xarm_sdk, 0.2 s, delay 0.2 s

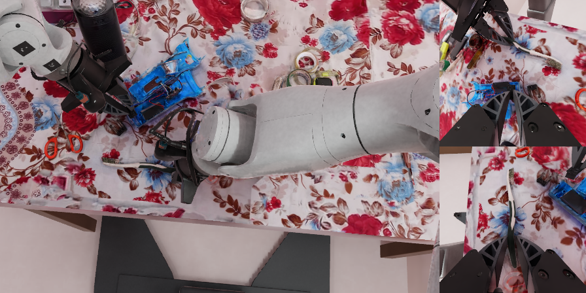R 307 76 16, 2 42 -91, 100 -5 0, 14. L 409 188 61, -10 -46 -88, -55 76 -34, 14. Camera 107 -18 840, 29 3 -96, 9 -100 0
right.set_servo_cartesian([306.9, 76.2, 15.8, -179.9, -25.1, 87.0])
right.set_gripper_position(154)
left.set_servo_cartesian([409.0, 187.8, 60.6, -159.0, -19.2, -151.5])
left.set_gripper_position(153)

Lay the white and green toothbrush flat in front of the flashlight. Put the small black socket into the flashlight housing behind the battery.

right.set_servo_cartesian([306.9, 75.2, 12.5, -180.0, -25.1, 87.5])
right.set_gripper_position(295)
left.set_servo_cartesian([409.3, 189.2, 55.1, -158.4, -19.2, -150.8])
left.set_gripper_position(0)
